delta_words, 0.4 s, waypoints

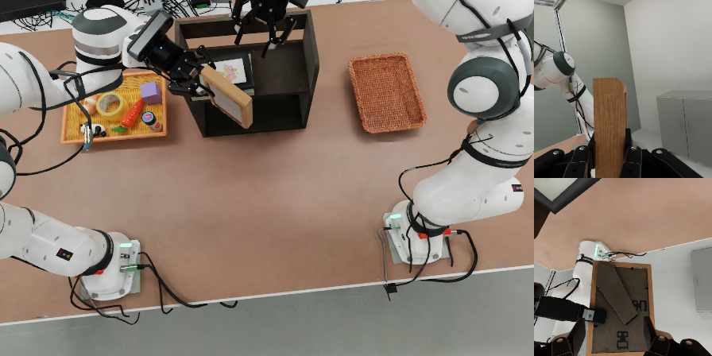R -46 597 506, -43 57 -70, 89 15 -44, 66. L -130 623 421, 80 -2 -60, -59 15 -80, 29. Camera 1113, -1 95 31, 100 1 0

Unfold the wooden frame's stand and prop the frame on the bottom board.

R right 6 up 3 away 8 tipaway 3 ccw 3 tipleft 16 close 1 L right 1 up 35 away 31 tipaway 7 cw 6 tipright 17 close 29
